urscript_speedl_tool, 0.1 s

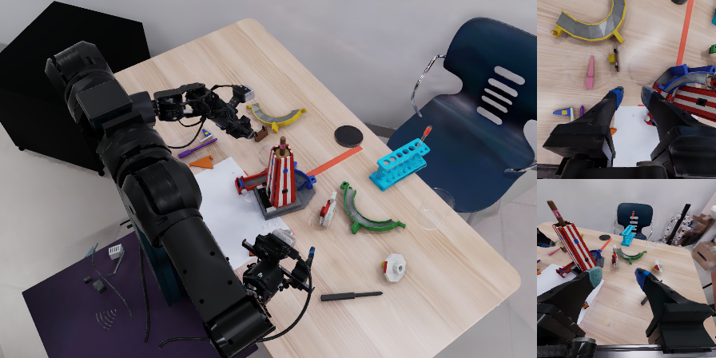R 73 892 467, 59 26 76, 79 -1 -61, 52. L -46 1015 856, 54 83 16, 62 -26 -74, 27. Camera 1094, 1 82 57, 100 -1 0

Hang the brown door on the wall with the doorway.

speedl(in_tool([0.000, 0.000, 0.000, 0.00, 0.00, 0.00]), a=5) # right
rq_move(114) # right
speedl(in_tool([0.001, -0.055, 0.014, 0.07, -0.09, -0.15]), a=5) # left
rq_move(184) # left
